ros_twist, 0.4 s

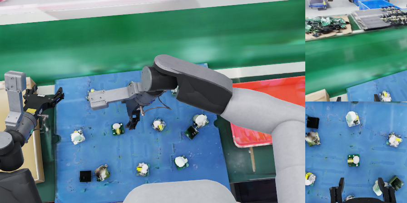R 375 96 116, -3 35 -93, 100 6 -1, 70. L 461 324 150, 78 -22 -59, -25 -97 2, 70. Camera 93 47 1085, 31 -3 -95, -10 -99 0

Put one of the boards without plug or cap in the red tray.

right_twist: {linear: {x: -0.004, y: 0.018, z: -0.027}, angular: {x: -0.01, y: -0.01, z: 0.05}}
right_gripper: {position: 0.070}
left_twist: {linear: {x: 0.000, y: 0.000, z: 0.000}, angular: {x: 0.00, y: 0.00, z: 0.00}}
left_gripper: {position: 0.070}
